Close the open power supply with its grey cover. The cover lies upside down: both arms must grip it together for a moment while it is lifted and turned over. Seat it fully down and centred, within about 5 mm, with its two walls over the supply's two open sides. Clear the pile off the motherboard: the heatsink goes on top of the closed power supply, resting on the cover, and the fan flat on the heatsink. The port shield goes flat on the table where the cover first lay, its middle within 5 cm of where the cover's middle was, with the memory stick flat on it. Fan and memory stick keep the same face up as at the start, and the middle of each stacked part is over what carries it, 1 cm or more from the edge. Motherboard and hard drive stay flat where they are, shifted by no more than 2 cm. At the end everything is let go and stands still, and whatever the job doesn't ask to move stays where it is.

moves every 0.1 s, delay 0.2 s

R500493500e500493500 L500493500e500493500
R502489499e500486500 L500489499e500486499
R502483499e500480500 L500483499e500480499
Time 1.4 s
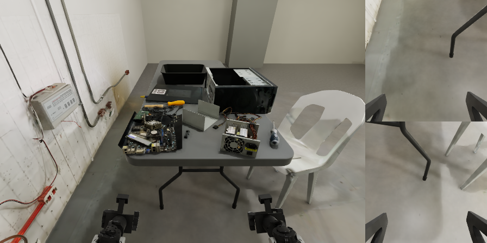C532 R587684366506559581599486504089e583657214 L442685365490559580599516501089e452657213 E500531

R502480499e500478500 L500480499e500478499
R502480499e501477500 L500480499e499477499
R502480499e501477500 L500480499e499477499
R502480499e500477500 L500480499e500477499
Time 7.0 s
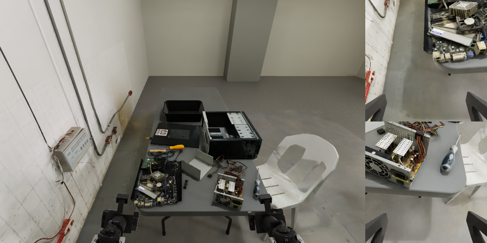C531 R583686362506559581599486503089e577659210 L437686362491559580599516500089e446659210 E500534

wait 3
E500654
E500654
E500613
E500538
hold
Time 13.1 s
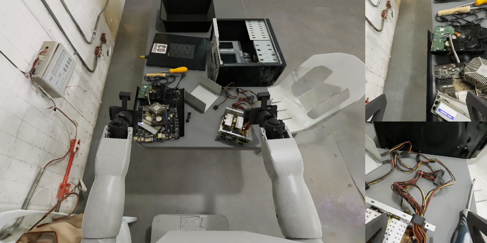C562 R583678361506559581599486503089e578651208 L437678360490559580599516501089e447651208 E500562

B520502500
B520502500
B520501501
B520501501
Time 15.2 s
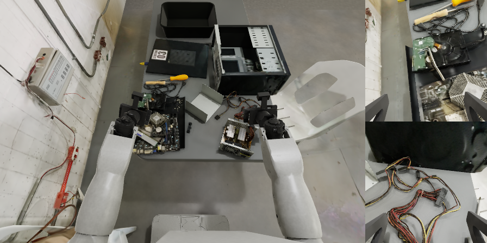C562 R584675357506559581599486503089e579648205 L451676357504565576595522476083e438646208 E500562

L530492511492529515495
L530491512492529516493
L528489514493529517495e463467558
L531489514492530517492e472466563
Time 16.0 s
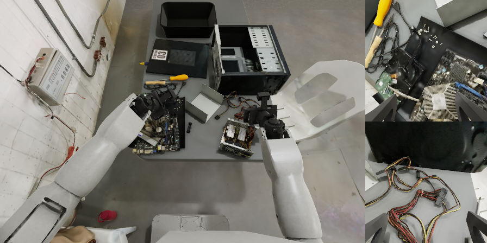C562 R584675357506559581599486503089e579648205 L478675360524583551547536419064e412631238 E500562

L550489515488544523495e517454587
L550489516487545524492e527453588
L540489515489538521495e526460574
L546487515489541522500e537459576
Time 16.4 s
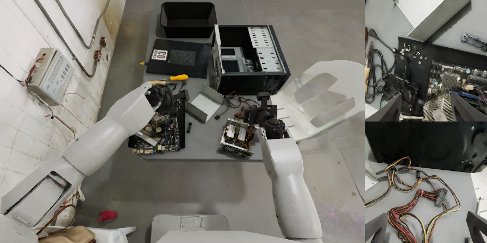C562 R584675357506559581599486503089e579648205 L490676362526590534513532406053e413623255 E500562

L551486516488544523495e549457577
L553486517488545524495e560457576
L553485518488544524493e568458571
L553484518489543523500e573459564
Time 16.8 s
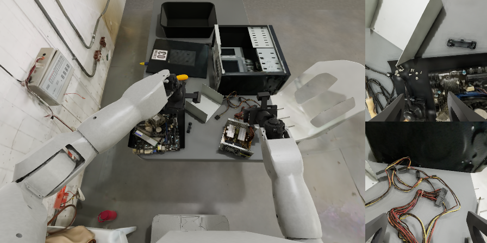C562 R584675357506559581599486503089e579648205 L500676363521596519481523405047e420616269 E500562

L544483517492535518500e564465551
L535483515495526513500e551472537
L522485512498513507500e530482520
L510490507500503501500
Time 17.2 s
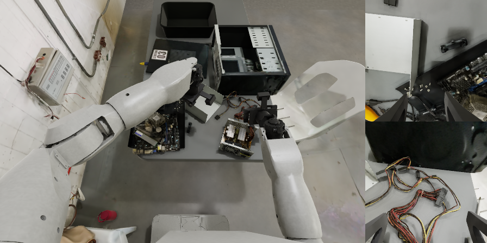C562 R584675357506559581599486503089e579648205 L514675365504600502441504419041e436607285 E500562

L497499501
L492504499
L496503499
hold
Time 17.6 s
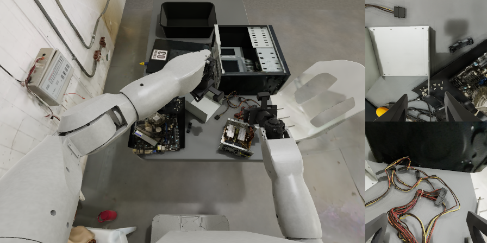C562 R584675357506559581599486503089e579648205 L520671368502600502435502424041e444603290 E500562

hold
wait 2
L499508500
L498517501
L496539501500499501495
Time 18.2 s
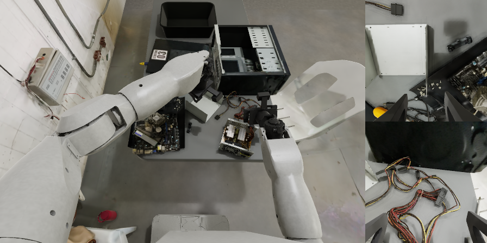C562 R584675357506559581599486503089e579648205 L519672368501600501435502424041e444604289 E500562

L495554500500498501495
L500556497499499500484
L502550494498500500487
L503533498499500500482
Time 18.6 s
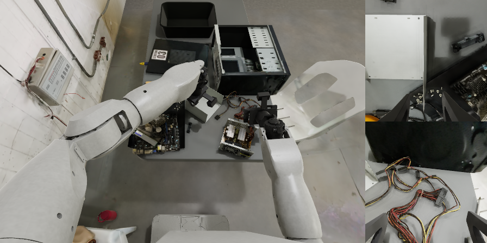C562 R584675357506559581599486503089e579648205 L515687369500600502437502422033e447607287 E500562

L503519500500500500490
L503507501501500500482
L502502501501501500488
hold
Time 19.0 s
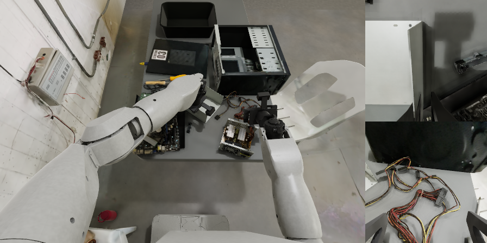C562 R584675357506559581599486503089e579648205 L516701368501600501437501422007e454611285 E500562

L499498501
L500498501
L500498501
hold
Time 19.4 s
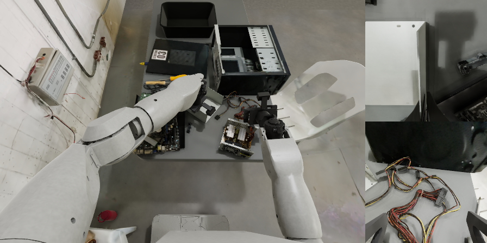C562 R584675357506559581599486503089e579648204 L516701368501600501437501422002e454611285 E500562

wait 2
R498497499501499501500 L500492501
R497496497502498502500 L500485501
R492492493505496505492 L502473499503501496498
R489490488507494507492 L507463499506502492498
R485488482510492509485 L505466498512503485498
R483487478511490511491 L505476494517505480498
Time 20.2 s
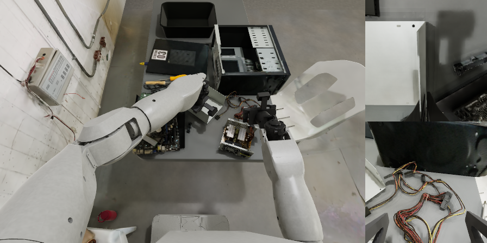C562 R581672356500555584599490506084e580648202 L519696366502600503435504424002e450611284 E500562

R480485476512489512484 L507483487519507476498
R480484476513489512490 L505490480518507477498
R480483476513489513483 L505490480518507477498
R479483476513488513490 L507485485519507477498
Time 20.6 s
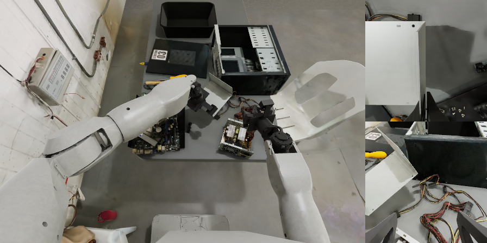C562 R573666349480538590598504520064e581647191 L523685366531592525436540434002e431614277 E500562

R481483477513489512484 L509481487519507476498
R481483478513490512491 L508480488519506476498
R484486481510491510488 L510482485518507477498
R487490484508493508494 L510484484518507477498
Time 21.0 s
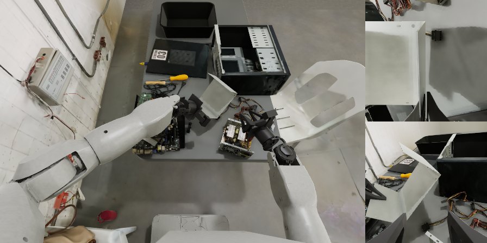C562 R564658341460514590591516538043e582646183 L525680361560568543449574456002e416619263 E500562

R493493490505496505494 L510485487517506479498
R496496494503497504500 L508484490515505480498
R498498497 L505488494510504486498
L504490498506502491498
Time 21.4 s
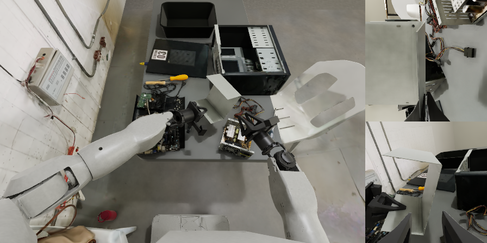C562 R559654335451501587585520548033e582645180 L529675355580534549471594481002e412622255 E500562

L504490502503501495498
L504489502502500496498
L503491502e503502498
L502491503
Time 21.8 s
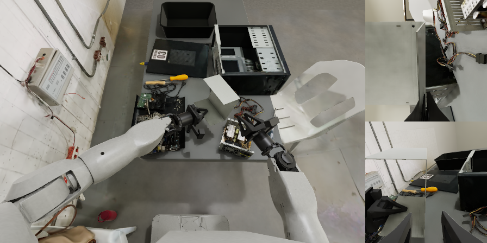C562 R559654335450499586584521549033e582645179 L529674353585523548480597489002e412624253 E500562

L503492502
L503494500
L502493502
L501493502
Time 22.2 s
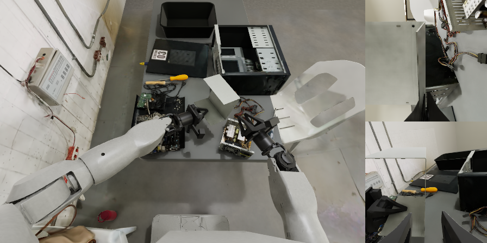C562 R559654335450499586584521549033e582645179 L530674353585522548480598490002e413625252 E500562

L501494502
L501496500
L501498500
L500498500
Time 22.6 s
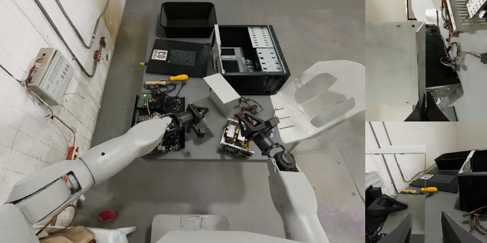C562 R559654335450499586585521549033e582645179 L530673353585521549481598490002e413625252 E500562

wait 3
R495501506
R490504512
R484505522500499500492
R478501530501499501492
R482497528502499501485
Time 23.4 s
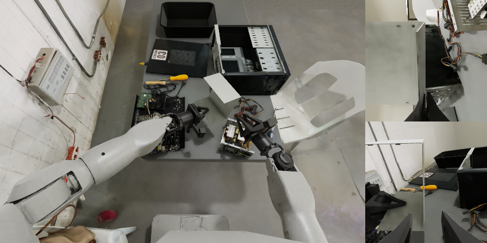C562 R558657336450500586584521549031e582646181 L530672353585521549482598490002e413625252 E500562

R488495522501500500489
R493496513501500499480
R496497507500500500487
R498499503
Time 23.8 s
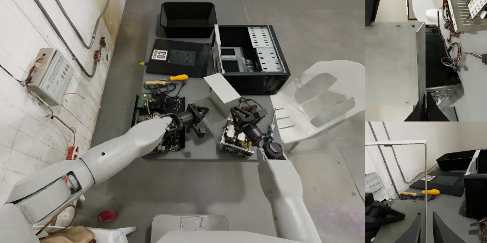C562 R552656346449498586584521550008e579647190 L530672353585521549482598490002e413625252 E500562

R499500502
L501499499
L501499499
L501498499
L501498499
L501498500
L501498499
L501498499
L501498499
R500496500502500496498 L503497500502501497498
R500493500504500493498 L505496501503501494498
R501489500506500490498 L508494502505500490498
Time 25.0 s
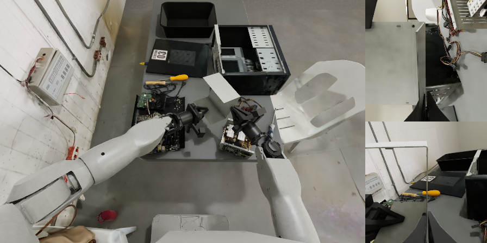C562 R551656346449498586584520550003e579648191 L529672354585520549482598491002e414625252 E500562

R502487499507500489498 L511493502506500489498
R503486499507500488498 L512493502507501488498
R502487499507500488498 L512492503507501488498
R502487499507500488498 L512492503507501488498
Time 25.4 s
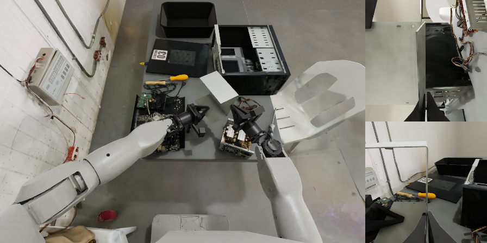C562 R550653347449498586586507551003e581647191 L531671355586506550494600498002e417627252 E500562

R502487498507499488498 L513492502506501488498
R505487500507499488498 L515492504506501488520
R506487501507499488498 L518491505507501487520
R515488506509500485498 L501496497504500493534
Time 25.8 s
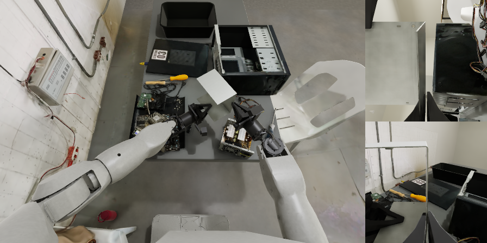C562 R550648346449499586585486551003e586647191 L534668357586484549514599508006e425630253 E500562

R522485510511501482498 L483502488501500499520
R520493500508506479498 L460502477499500502511
R522503490505513476497 L440507473498499503500e450495465
R523512479504519474500 L447508479491498506500e452493466
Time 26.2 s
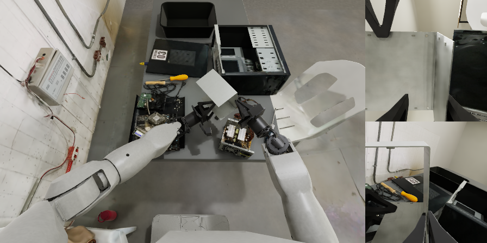C562 R553645348448500585580465549004e591646191 L537664354585475546522597512040e427631252 E500562

R512521466501517473500 L465513488483497510500
R499515462502515474500 L494512493475500513490
R496511464503514476500 L511503499472501512490
R502509467504516476497 L514499505471500513490
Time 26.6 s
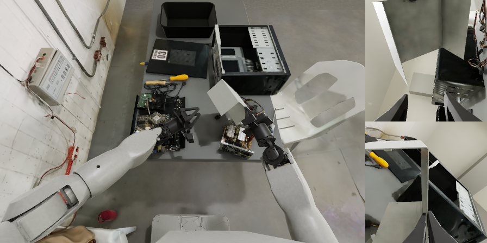C562 R563653341476512596570433526003e592644181 L519667347586490551514599496038e411629243 E500562

R505510467503517475497 L511499508472500514500
R503511467503517475497 L510501508471500514492
R501512467503516475497 L509502509471500514495
R502513470502515476497 L510501509472500514492
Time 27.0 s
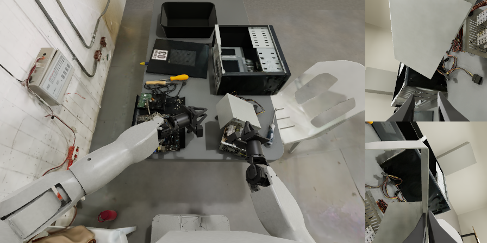C562 R566659328506512599544411508003e588641169 L527666347586523546498590456025e409626246 E500562

R504513473502515478497 L512500508472500514495
R503508481501510485497 L515499507471500513492
R501504488501506491497 L514500508471500513495
R498498495501502496497e484498494 L512502509471500514494
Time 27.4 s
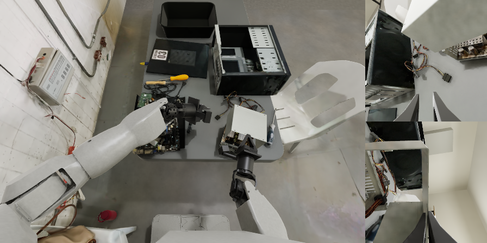C562 R567665317530503595514401499003e581640163 L531667349579554529483564425015e413622256 E500562

R499495498e484498495 L512502507471500514500
R498496499 L512500506473500513500e541489534
R497495500 L512500506474500511500e542488531
R498494501 L508500504481499508495
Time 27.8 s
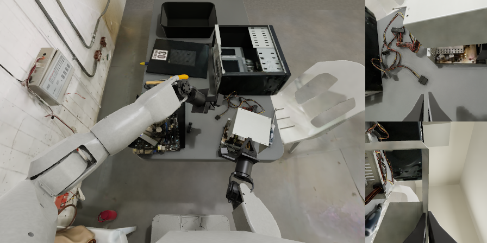C562 R568666315535501594507400498003e576640162 L536667351567574503475527407005e426619269 E500562

R498494501e492498497 L504503502487500506495
R499495500e492498497 L500502499493500504500
R500498499 L494506499496499503500
L492506498497499502500
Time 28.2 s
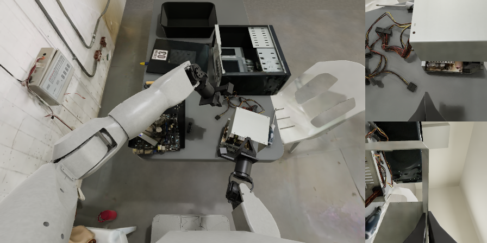C562 R567665316533500594507400498003e575640162 L542665353562578486472505404000e437615278 E500562

L492507497497500502500
L493506497497500502500
L493506497497499502500
L495504498
